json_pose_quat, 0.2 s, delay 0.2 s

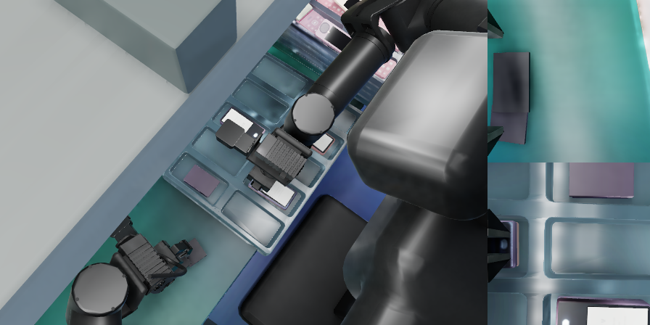R 263 -16 34, 12 0 -99, 4 -100 0, 17. L 304 267 46, -1 -4 -100, -18 -98 4, 87. Camera 146 206 944, 18 -24 -95, -80 -60 0
{"right": {"position": [0.263, -0.016, 0.034], "rotation": [0.001, -0.998, -0.020, -0.062], "gripper": 0.017}, "left": {"position": [0.304, 0.267, 0.046], "rotation": [0.019, 0.996, -0.092, -0.001], "gripper": 0.087}}

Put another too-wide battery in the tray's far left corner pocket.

{"right": {"position": [0.259, -0.015, 0.034], "rotation": [0.001, -0.998, -0.021, -0.063], "gripper": 0.016}, "left": {"gripper": 0.088}}
